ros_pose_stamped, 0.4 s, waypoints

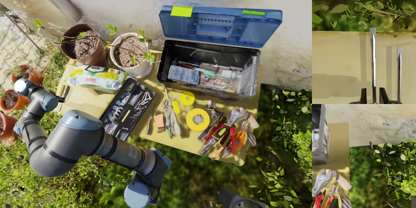R 379 -315 424, 49 1 -87, 1 -100 0, 88. L 331 874 18, 0 -1 -100, 0 100 -1, 19. Camera 255 134 1118, 17 16 -97, 25 -96 -11
right_pose: {position: {x: 0.3788, y: -0.3150, z: 0.4239}, orientation: {x: -0.968, y: -0.005, z: -0.251, w: 0.003}}
right_gripper: {position: 0.0876}
left_pose: {position: {x: 0.3312, y: 0.8738, z: 0.0179}, orientation: {x: 0.002, y: 1.000, z: -0.003, w: 0.001}}
left_gripper: {position: 0.0188}

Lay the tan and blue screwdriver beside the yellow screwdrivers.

left_pose: {position: {x: 0.3302, y: 0.8718, z: 0.0409}, orientation: {x: 0.003, y: 1.000, z: -0.004, w: 0.001}}
left_gripper: {position: 0.0207}
